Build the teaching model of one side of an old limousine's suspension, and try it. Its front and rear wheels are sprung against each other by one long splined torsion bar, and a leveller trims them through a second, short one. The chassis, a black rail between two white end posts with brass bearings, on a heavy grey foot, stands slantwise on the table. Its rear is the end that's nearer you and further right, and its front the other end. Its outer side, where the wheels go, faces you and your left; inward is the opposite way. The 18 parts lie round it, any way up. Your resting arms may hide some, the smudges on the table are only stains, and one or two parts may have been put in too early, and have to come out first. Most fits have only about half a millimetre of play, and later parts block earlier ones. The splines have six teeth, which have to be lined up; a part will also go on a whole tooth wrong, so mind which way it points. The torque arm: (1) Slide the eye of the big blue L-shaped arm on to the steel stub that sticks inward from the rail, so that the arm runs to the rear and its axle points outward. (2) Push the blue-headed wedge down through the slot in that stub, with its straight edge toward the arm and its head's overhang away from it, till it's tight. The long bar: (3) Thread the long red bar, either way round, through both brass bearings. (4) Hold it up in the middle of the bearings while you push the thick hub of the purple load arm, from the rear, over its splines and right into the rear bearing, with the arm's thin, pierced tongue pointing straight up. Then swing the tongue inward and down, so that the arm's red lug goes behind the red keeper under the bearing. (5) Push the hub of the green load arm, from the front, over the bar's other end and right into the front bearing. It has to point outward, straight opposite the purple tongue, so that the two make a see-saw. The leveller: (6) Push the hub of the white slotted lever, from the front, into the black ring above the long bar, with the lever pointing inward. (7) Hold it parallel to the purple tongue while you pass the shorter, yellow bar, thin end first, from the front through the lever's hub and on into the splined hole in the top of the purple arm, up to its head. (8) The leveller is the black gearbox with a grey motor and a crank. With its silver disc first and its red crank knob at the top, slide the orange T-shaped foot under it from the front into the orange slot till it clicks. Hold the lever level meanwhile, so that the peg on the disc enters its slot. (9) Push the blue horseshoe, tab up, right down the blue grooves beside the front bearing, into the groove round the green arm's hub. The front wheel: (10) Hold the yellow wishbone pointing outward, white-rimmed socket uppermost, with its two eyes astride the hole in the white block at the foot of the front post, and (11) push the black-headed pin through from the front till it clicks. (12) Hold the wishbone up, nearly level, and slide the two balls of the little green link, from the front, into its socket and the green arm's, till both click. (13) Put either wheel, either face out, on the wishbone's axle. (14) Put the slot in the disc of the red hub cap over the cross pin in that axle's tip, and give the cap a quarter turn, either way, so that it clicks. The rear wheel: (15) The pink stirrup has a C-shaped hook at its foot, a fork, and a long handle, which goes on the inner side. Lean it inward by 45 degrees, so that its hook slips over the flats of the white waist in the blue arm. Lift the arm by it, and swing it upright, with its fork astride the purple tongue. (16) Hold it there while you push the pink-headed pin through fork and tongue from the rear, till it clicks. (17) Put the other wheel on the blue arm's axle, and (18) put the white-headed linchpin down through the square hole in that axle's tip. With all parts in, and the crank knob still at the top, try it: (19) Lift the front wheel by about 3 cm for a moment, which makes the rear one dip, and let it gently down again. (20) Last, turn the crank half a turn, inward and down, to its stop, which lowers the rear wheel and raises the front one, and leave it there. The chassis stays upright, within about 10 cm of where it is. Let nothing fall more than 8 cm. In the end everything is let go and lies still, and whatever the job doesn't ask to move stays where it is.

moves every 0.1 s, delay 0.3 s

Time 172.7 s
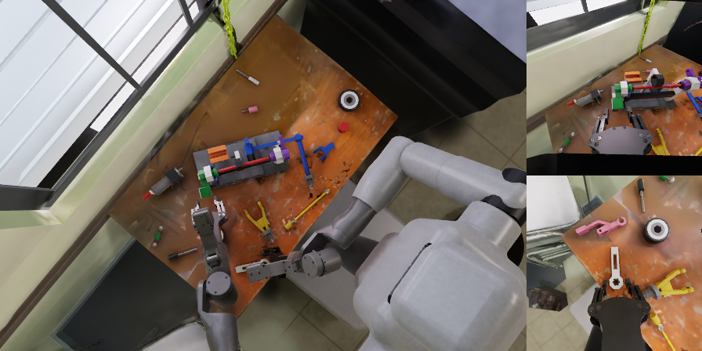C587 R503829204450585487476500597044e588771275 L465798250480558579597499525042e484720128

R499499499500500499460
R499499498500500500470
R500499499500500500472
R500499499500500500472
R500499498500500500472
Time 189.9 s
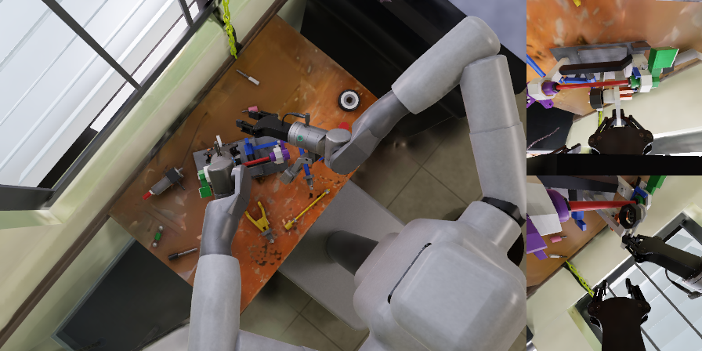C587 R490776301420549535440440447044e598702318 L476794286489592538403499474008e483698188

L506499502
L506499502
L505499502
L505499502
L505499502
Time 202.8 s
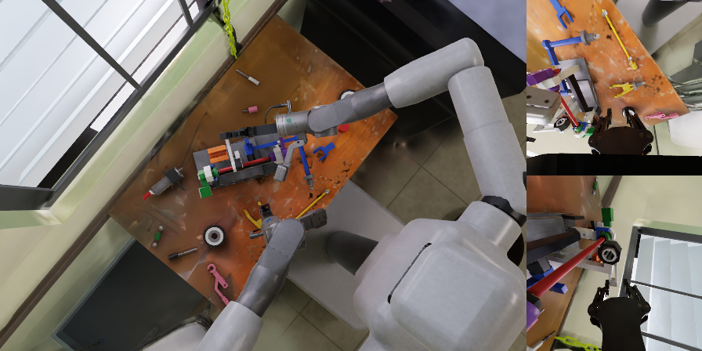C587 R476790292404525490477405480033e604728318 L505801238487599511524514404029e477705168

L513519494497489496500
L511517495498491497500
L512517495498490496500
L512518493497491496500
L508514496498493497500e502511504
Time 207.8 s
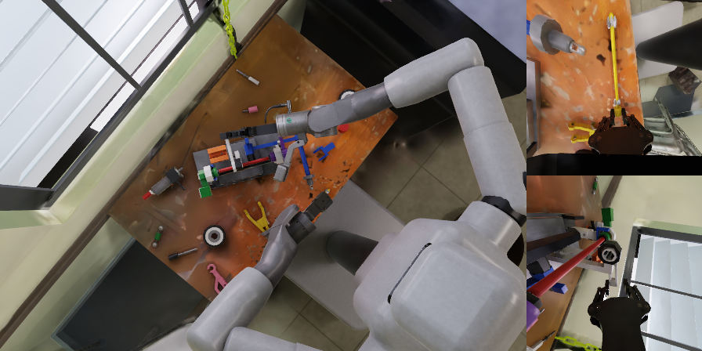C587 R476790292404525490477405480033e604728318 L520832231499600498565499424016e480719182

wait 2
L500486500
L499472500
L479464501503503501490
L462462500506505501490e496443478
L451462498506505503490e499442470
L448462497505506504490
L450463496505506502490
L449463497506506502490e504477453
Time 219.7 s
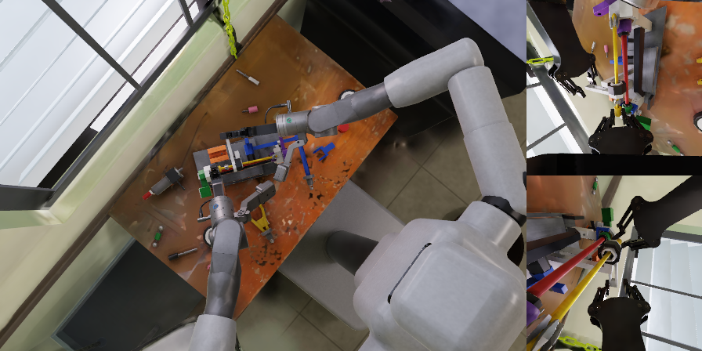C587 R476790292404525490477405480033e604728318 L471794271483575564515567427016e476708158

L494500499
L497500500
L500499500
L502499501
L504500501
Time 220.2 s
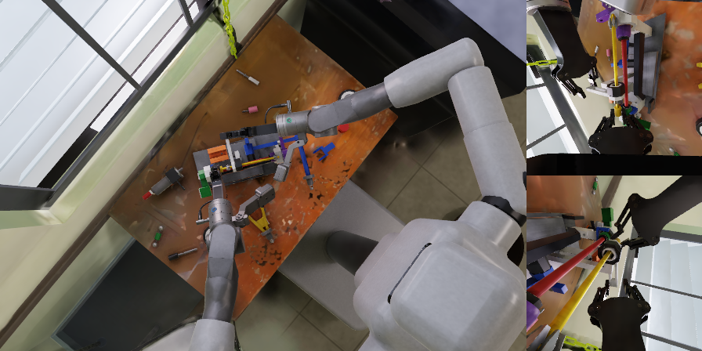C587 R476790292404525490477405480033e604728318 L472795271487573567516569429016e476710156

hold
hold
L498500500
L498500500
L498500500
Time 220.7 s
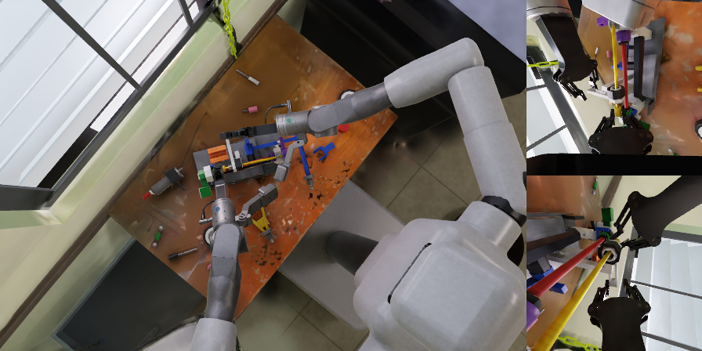C587 R476790292404525490477405480033e604728318 L474795271487573567516569429016e476710156

L498499500
L498499500
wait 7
L500499501501501501490
L501499501
L503500500
L505501500
L505501500
L505501501
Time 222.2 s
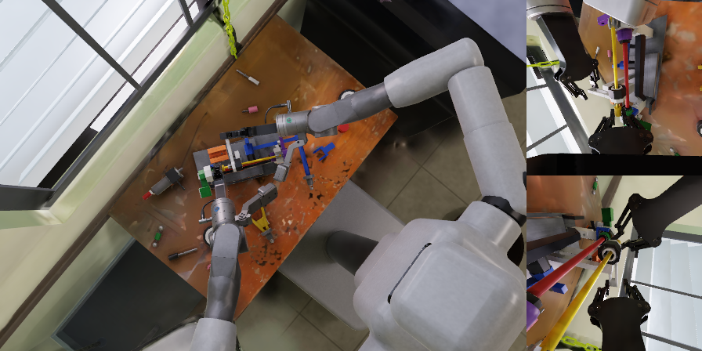C587 R476790292404525490477405480033e604728318 L474794272486572568515569429016e476710156

L505501501
L505501501
L504501501
L503501501
L503501501
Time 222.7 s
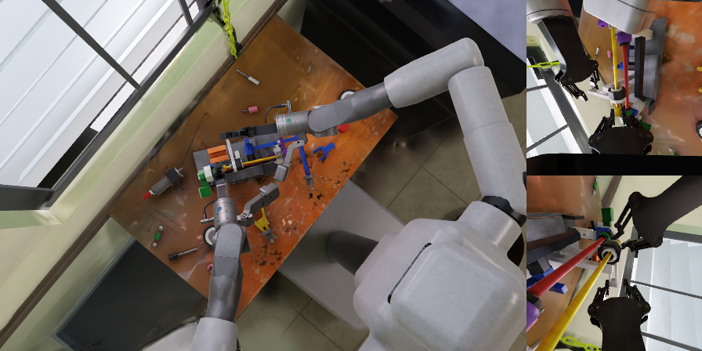C587 R476790292404525490477405480033e604728318 L474794272486572568515569429016e476710156

L502501500
L502501500
L502501500
L502501500
L502501500
L502500500
L502500500
L501500501
L499500501500501500490
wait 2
L502500501
L505500501
L507500502
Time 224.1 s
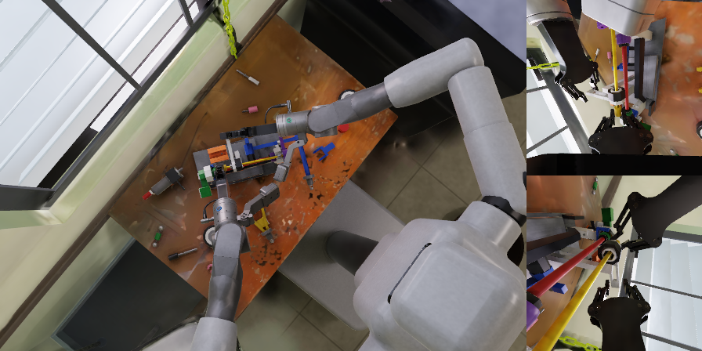C587 R476790292404525490477405480033e604728318 L475794272487572568515569429015e476710156

L508500502
L505500501
L502500501
hold
hold
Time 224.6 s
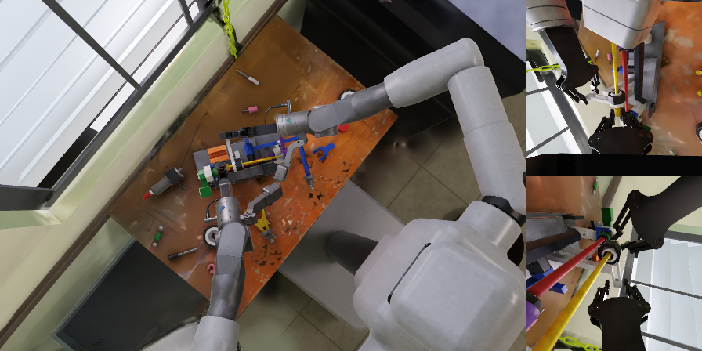C587 R476790292404525490477405480033e604728318 L477794272486572568514569429015e476710157

L504500501
L507500502
L509500502500501499490
L507500501
L503500500
hold
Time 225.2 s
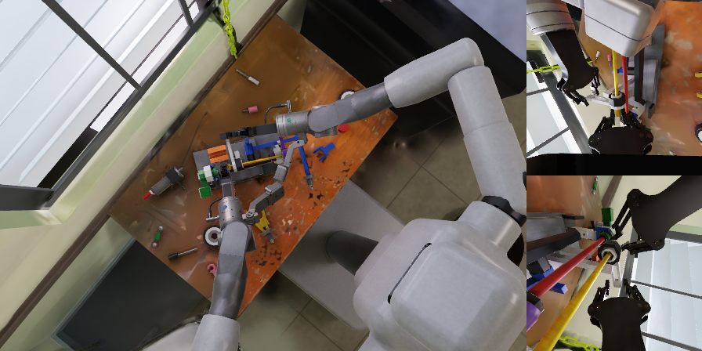C587 R476790292404525490477405480033e604728318 L479794273487572568515569429015e476710158

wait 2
L502500501
L503501501
L503501501
L503500500
L503500500
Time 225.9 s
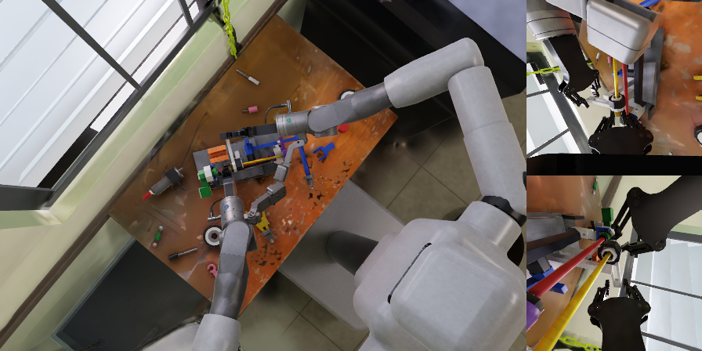C587 R476790292404525490477405480033e604728318 L479794273487572568515569429015e476710158

L503501501
L503501501
L503500500
L503500500
L503501501
L503501501
L503500500
L503500500
L503501501
L503501501
R501504500497500499494 L505492492500501500514
R501508501493500498494 L506483484500501500507
R501510503491500498492 L492482480498499497512
R500509503491500498494 L475485481497496496507
R500507502494500498500 L473489487498495498505
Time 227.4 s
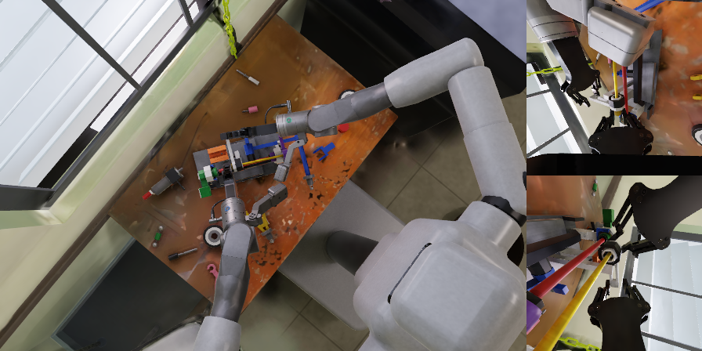C587 R476792292404526488476404485028e604729318 L481791270488572568515569429024e476709155

R499503500 L471494492497494497515
L465499492496493495515
L459498493496493496509
L460502492496493496500
L460505493496493496500
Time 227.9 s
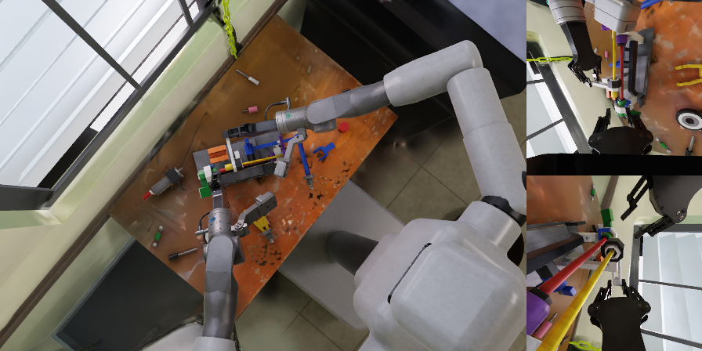C587 R476794293405527486474404493023e605730317 L470788263490578562526563426042e477706149

L463508493496493496500
L465514493496494496500e498510508
L467519492496494495500e498513510
L469521492496494496500
L471523493496495496500
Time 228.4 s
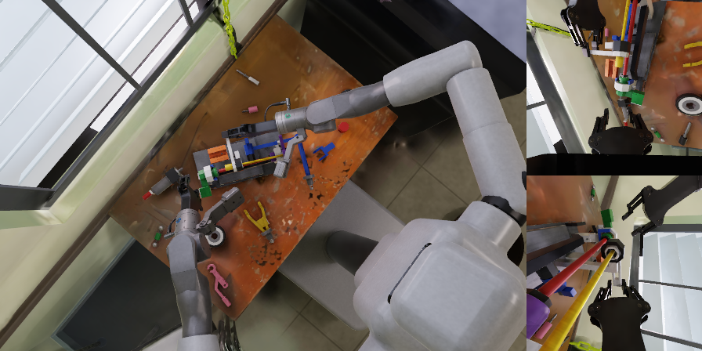C587 R476794293405527486474404493023e604730317 L453792260491583556538554425043e477707151

L472526493496496496500
L473526492496496497500
L474526492496495497500
L476525492496496497500
L479522493497497497500
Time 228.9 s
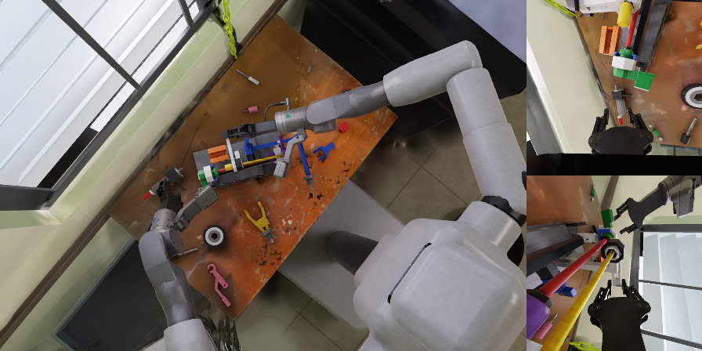C587 R476794293405527486474404493023e604730317 L440803258494586550548546426043e476713158

L482517494498497498500
L485514494498497498500
L488511495498498498500
L489509496
L490507497498498500500
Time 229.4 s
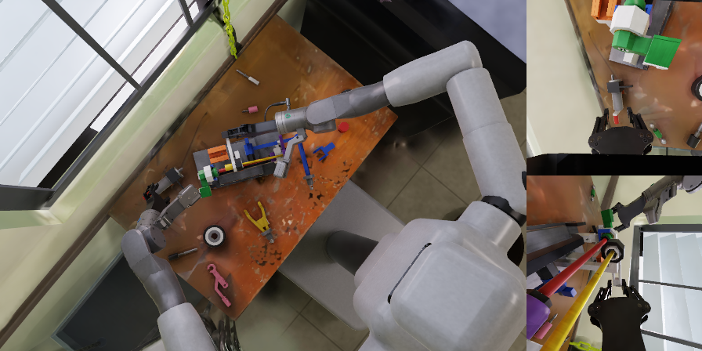C587 R476794293405527486474404493023e604730317 L431813256497589546554540426043e476719166

L492506496
L493505497499498499500
L492506496
L492506497
L495504497
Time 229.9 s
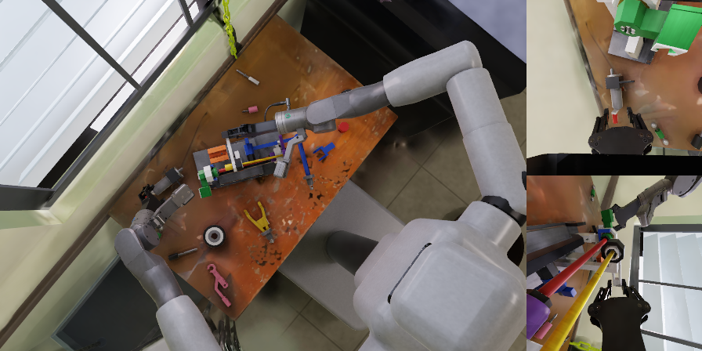C587 R476794293405527486474404493023e604730317 L428816255498590545556538427043e477722170

L497501498
L497500498
L497500498
L498500498
L498500498
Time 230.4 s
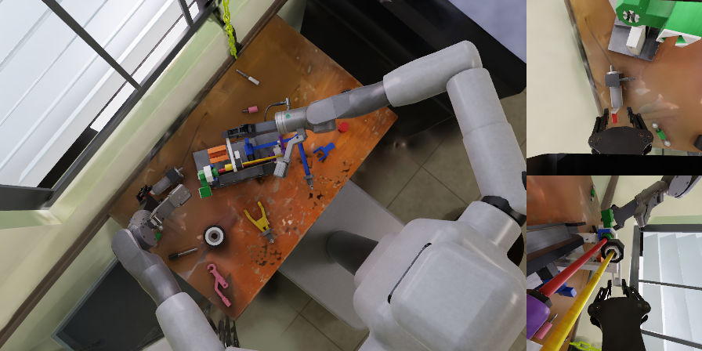C587 R476794293405527486474404493023e604730317 L426818255498590544557538427043e477723171

L498500498
L498500498
L498500498
L498500498
L498500498
L497500498
L498500498
L499500498
hold
L498500498
L497500499
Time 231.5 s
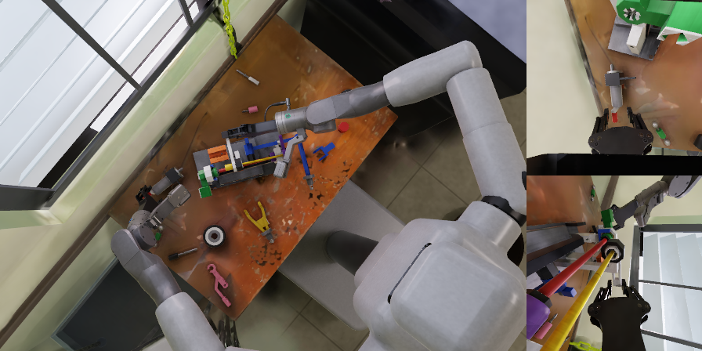C587 R476794293405527486474404493023e604730317 L426818255498590544557538427043e477723171

L497500499
hold
hold
hold
L500507503
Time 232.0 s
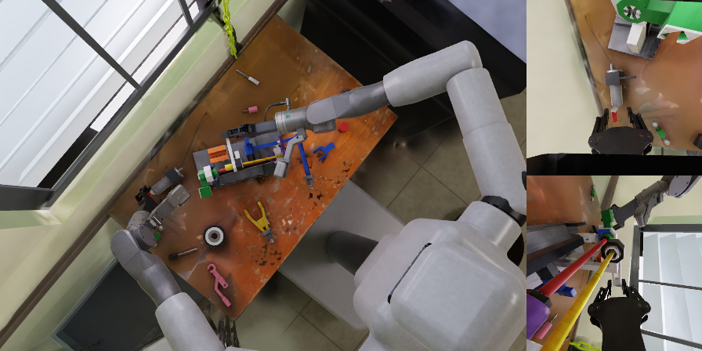C587 R476794293405527486474404493023e604730317 L426818254497590544557538427043e477724172

L499513506
L500514507
L499509505
L499507504
L499506504
L500506504
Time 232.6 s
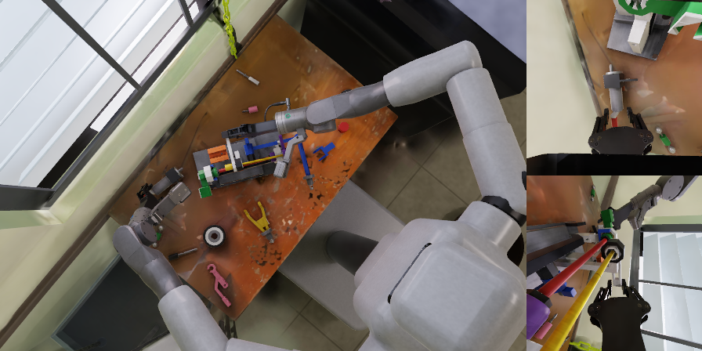C587 R476794293405527486474404493023e604730317 L426823256497590544557537427043e479727176

L499506504
L499506504
L500507504
L500504502
hold
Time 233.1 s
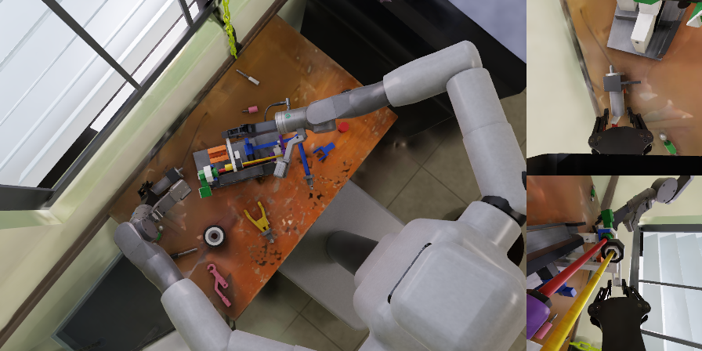C587 R476794293405527486474404493023e604730317 L425826258497590544557538427043e480730179

L499499500500500500460
L499499501500500500460
L500500501500500500470
L500499501500500500471
L500499500500500500471
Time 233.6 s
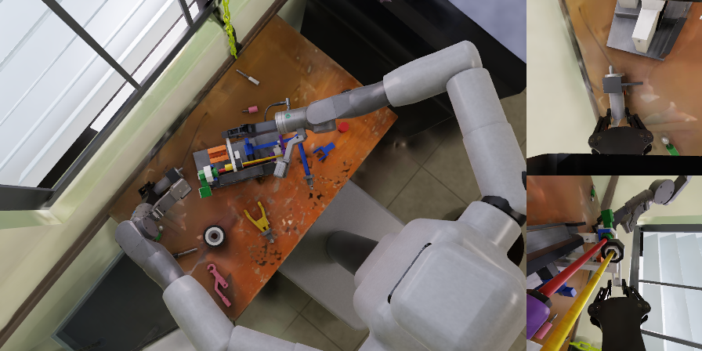C587 R476794293405527486474404493023e604730317 L425827259497590544557537427030e481731181

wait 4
L500486501
L500473501500501500490
L508463511501508500490
L518462520501514500490
L524462526501518500490
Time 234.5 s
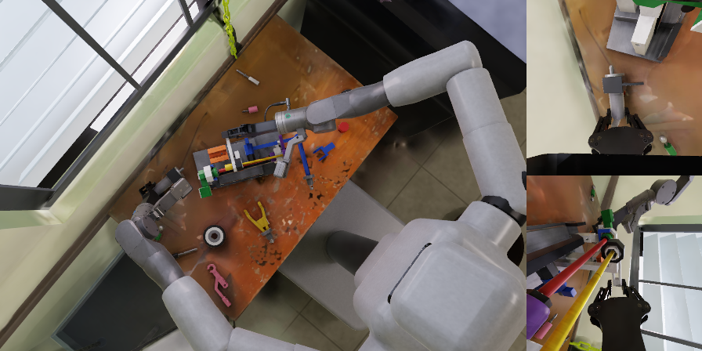C587 R476794293405527486474404493023e604730317 L426822259498590543556537426030e480728180

L525463527501519501490
L524465527501518501490
L523466526501517500490
L515478518501509500490
L508490510
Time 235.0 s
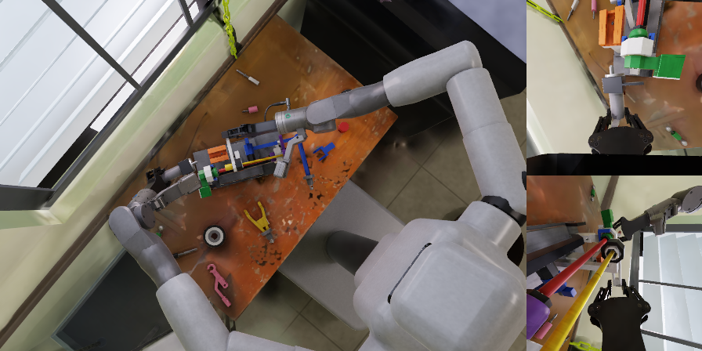C587 R476794293405527486474404493023e604730317 L438805269512590542531537412030e479720182

L507497504
L505497503500501500490
L504496503
L506497503501501501490
L506497503
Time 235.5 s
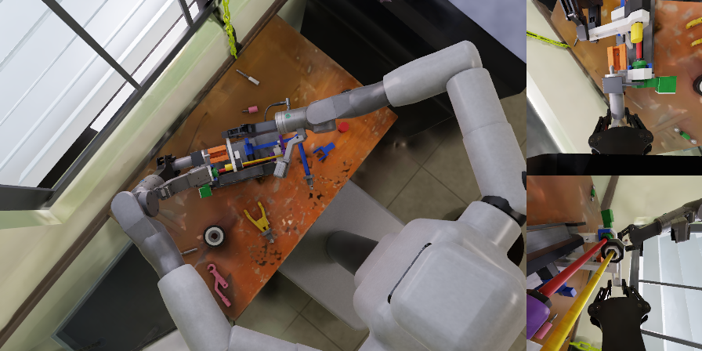C587 R476794293405527486474404493023e604730317 L444800274516590541524537410030e480717184

L502498501
L499498501e500504500
L498498501
hold
hold
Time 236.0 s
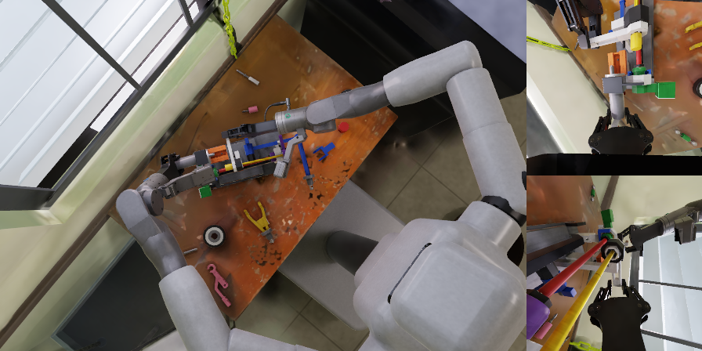C587 R476794293405527486474404493023e604730317 L446799275515590541522537410030e479716184

hold
L499500500498500499490
L500501500496500499490
L501500502495500499490
L501500501495500499490
hold
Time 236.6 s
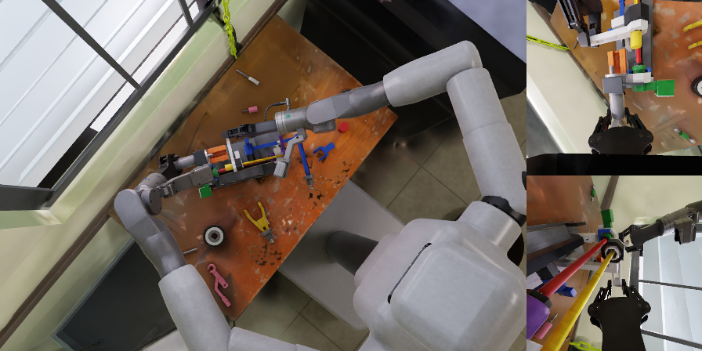C587 R476794293405527486474404493023e604730317 L446799275516591539523535409030e480717185

hold
hold
hold
hold
hold
